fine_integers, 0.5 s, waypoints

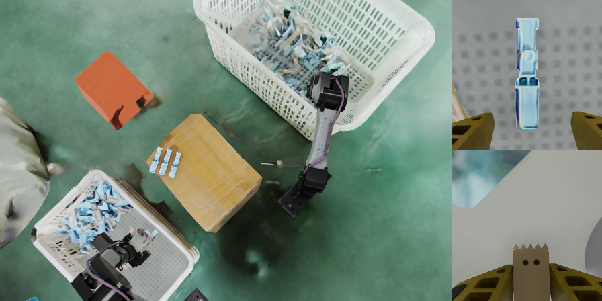R 227 -664 27, 6 -11 -99, -87 -49 0, 25. L 300 276 141, -1 -31 -95, -100 -2 2, 60. Camera 82 20 1506, 18 -18 -97, -71 -70 0
22687,-66357,2685,26507,-15501,1626,2516,29983,27555,14124,20706,-20163,3145,5988

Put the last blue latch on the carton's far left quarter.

23725,-66909,1758,26418,-15299,2112,0,29591,26306,11869,20527,-20076,3448,6030
